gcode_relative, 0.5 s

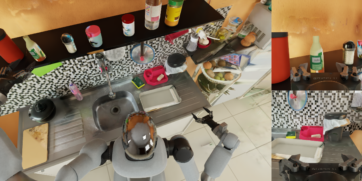R 305 -455 175, 88 37 -28, 39 -92 2, 102. L 334 487 733, 96 -27 -7, -27 -96 -1, 74. Camera -177 11 1243, 54 -1 -84, -5 -100 -2

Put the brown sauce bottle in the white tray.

T2 G91 G1 X4.3 Y-0.7 Z1.6 A-0.5 B-0.1 C0.4 S71.9
